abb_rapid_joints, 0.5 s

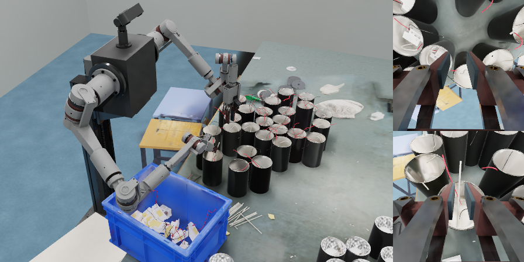R joints 155 -61 -155 -102 84 59 -17, 411 2 190, 12 74 -67, 99 -16 0, 15. L joints -133 -88 139 -113 -47 132 -48, 441 182 251, -1 -1 -100, -45 -89 1, 26. Camera 863 -1477 1347, -28 78 -56, 94 34 0
T_ROB_R: MoveAbsJ [155.4,-60.8,-155.3,-101.9,84.4,59.0,-17.5], vmax, fine, tool0;
T_ROB_R: g_MoveTo 15.0;
T_ROB_L: MoveAbsJ [-133.0,-88.0,138.9,-112.8,-47.0,132.5,-48.4], vmax, fine, tool0;
T_ROB_L: g_MoveTo 25.6;

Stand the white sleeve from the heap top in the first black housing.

T_ROB_R: MoveAbsJ [152.1,-61.2,-148.5,-102.1,83.2,64.4,-18.6], vmax, fine, tool0;
T_ROB_R: g_MoveTo 16.8;
T_ROB_L: g_MoveTo 26.3;
